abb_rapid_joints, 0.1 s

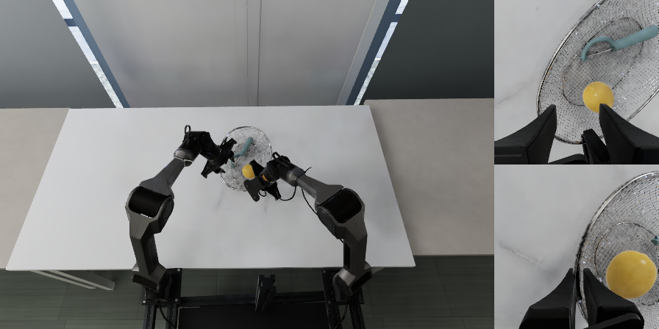R joints 37 113 -75 9 40 -99, 344 -30 68, 19 24 -95, 76 58 30, 8. L joints -23 110 -87 -19 56 -60, 395 92 135, 17 -32 -93, 67 -66 34, 46. Camera -150 5 1058, 51 1 -86, 0 -100 -1
T_ROB_R: MoveAbsJ [36.9,112.7,-75.4,9.0,40.1,-98.9], vmax, fine, tool0;
T_ROB_R: g_MoveTo 8.1;
T_ROB_L: MoveAbsJ [-23.1,110.5,-86.9,-18.5,56.3,-59.7], vmax, fine, tool0;
T_ROB_L: g_MoveTo 45.9;

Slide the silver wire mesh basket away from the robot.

T_ROB_R: MoveAbsJ [35.0,114.4,-77.6,11.4,43.6,-106.6], vmax, fine, tool0;
T_ROB_R: g_MoveTo 2.9;
T_ROB_L: g_MoveTo 45.2;
